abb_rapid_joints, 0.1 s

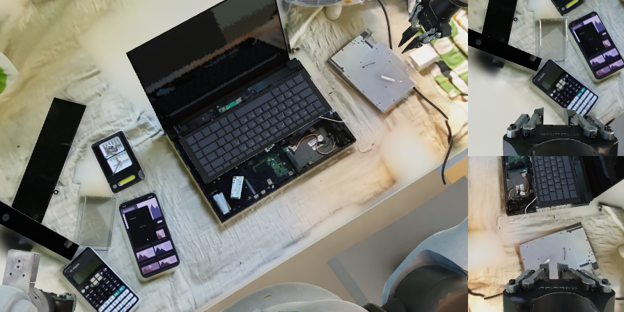R joints -125 -14 67 57 36 22 -73, 392 -600 137, 7 33 -94, 98 -18 1, 14. L joints -83 -55 144 -129 -121 21 -9, 334 224 139, 14 -11 -99, -64 -77 0, 31. Camera 101 11 1225, 25 -17 -95, -55 -83 0
T_ROB_R: MoveAbsJ [-125.3,-13.7,67.3,56.8,36.4,22.1,-73.1], vmax, fine, tool0;
T_ROB_R: g_MoveTo 13.8;
T_ROB_L: MoveAbsJ [-83.2,-54.6,143.6,-128.6,-120.6,21.5,-8.6], vmax, fine, tool0;
T_ROB_L: g_MoveTo 31.3;

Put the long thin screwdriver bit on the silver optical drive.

Stop;
